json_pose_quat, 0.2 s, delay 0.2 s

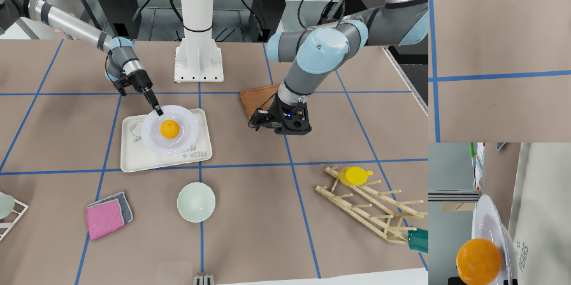R 391 -170 109, 79 48 -38, -34 -19 -92, 5. L 526 234 189, 1 0 -100, -7 -100 0, 87. Camera 803 -1 704, -41 7 -91, 6 100 5
{"right": {"position": [0.391, -0.170, 0.109], "rotation": [0.485, -0.722, 0.414, -0.269], "gripper": 0.005}, "left": {"position": [0.526, 0.234, 0.189], "rotation": [0.002, -0.999, 0.033, -0.004], "gripper": 0.087}}

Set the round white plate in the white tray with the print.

{"right": {"position": [0.377, -0.189, 0.083], "rotation": [0.468, -0.701, 0.451, -0.295], "gripper": 0.000}, "left": {"rotation": [0.002, -0.999, 0.034, -0.004], "gripper": 0.088}}
